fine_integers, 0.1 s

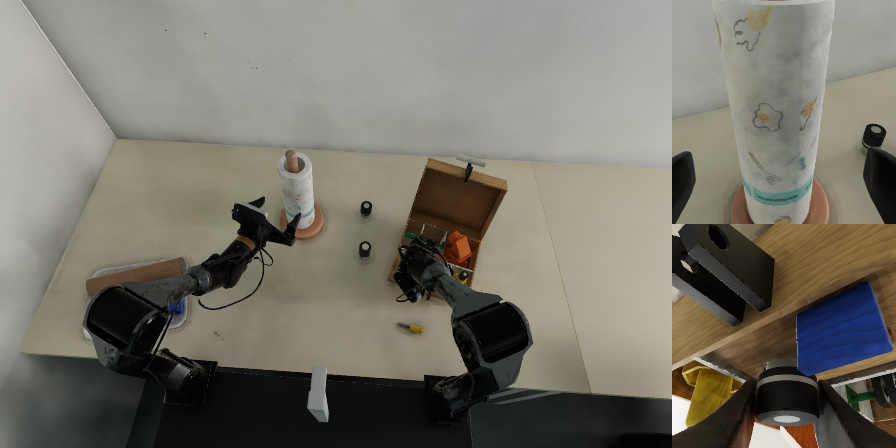R 304 -293 91, 31 -46 -83, 84 55 1, 33. L 387 127 194, 88 -38 -29, -39 -92 0, 99. Camera -97 -41 1021, 48 2 -88, 6 -100 1
30401,-29335,9115,12312,22781,-3676,3250,38729,12716,19415,22975,-4704,17053,9860

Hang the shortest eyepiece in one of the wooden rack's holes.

30413,-29338,9379,12297,22664,-3634,0,38729,12716,19415,22961,-4693,17064,9938
